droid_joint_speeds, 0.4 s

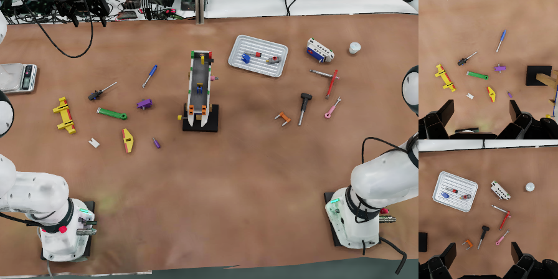R joints 5 3 -2 -89 2 96 4, 592 -483 469, 8 3 -100, 0 -100 -3, 87. L joints -6 0 -11 -95 -3 92 -11, 520 363 447, -6 -5 -100, -7 -100 6, 88. Camera -271 20 1221, 43 -2 -90, -4 -100 0

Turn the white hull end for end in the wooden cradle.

[0.00, 0.00, 0.00, 0.00, 0.00, 0.00, 0.00, 0.01, -0.13, 0.03, -0.14, -0.10, 0.03, 0.14, -0.26, 0.01]
